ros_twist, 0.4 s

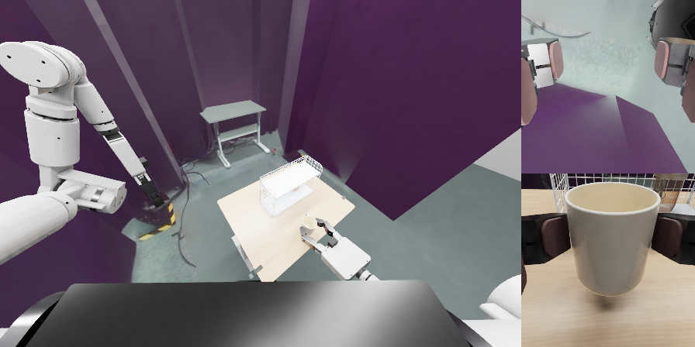R 430 -286 111, 84 44 -30, 47 -88 1, 66. L 435 433 364, -9 -2 -100, -69 -72 8, 102. Base. Camera 59 -2 872, 71 -2 -70, -1 -100 2

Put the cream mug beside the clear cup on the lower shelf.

right_twist: {linear: {x: 0.004, y: 0.002, z: 0.003}, angular: {x: 0.00, y: 0.01, z: 0.00}}
right_gripper: {position: 0.035}
left_twist: {linear: {x: 0.000, y: 0.000, z: 0.000}, angular: {x: 0.00, y: 0.00, z: 0.00}}
left_gripper: {position: 0.102}
cmd_vel: {linear: {x: 0.000, y: 0.000}, angular: {z: 0.000}}
